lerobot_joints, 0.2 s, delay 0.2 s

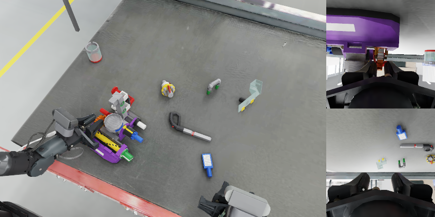R joints -19 53 -36 33 28 -41, 284 -328 179, 82 -3 -57, 4 100 0, 39. L joints -21 97 -27 -11 -45 2, 377 134 70, 90 -28 -35, 28 96 -5, 13. Camera 131 -195 760, 46 17 -87, 35 -94 0
{"right_j1.pos": -19.0, "right_j2.pos": 52.8, "right_j3.pos": -35.8, "right_j4.pos": 33.0, "right_j5.pos": 28.4, "right_j6.pos": -40.9, "right_grip.pos": 46, "left_j1.pos": -21.0, "left_j2.pos": 96.5, "left_j3.pos": -27.0, "left_j4.pos": -10.9, "left_j5.pos": -44.9, "left_j6.pos": 1.7, "left_grip.pos": 15}

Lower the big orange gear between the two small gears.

{"right_j1.pos": -19.0, "right_j2.pos": 52.8, "right_j3.pos": -35.8, "right_j4.pos": 33.0, "right_j5.pos": 28.4, "right_j6.pos": -40.9, "right_grip.pos": 47, "left_j1.pos": -20.3, "left_j2.pos": 98.6, "left_j3.pos": -26.3, "left_j4.pos": -9.2, "left_j5.pos": -47.5, "left_j6.pos": 0.4, "left_grip.pos": 0}
